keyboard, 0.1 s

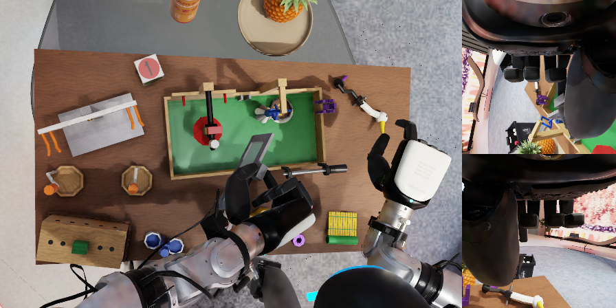R 450 711 11, 31 72 62, -32 69 -65, 26, tips -30 -76 204, -28 -119 214, -11 -72 124, 12 -75 124, 33 -86 130. L 169 654 -59, 7 71 70, 86 31 -41, 14, tips 3 86 197, 4 118 204, 10 76 122, 32 81 120, 54 87 122. Camera 1016, 18 98 -5, 98 -18 0

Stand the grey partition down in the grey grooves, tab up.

R> z7 L> w3 i1 q4 j1 x14
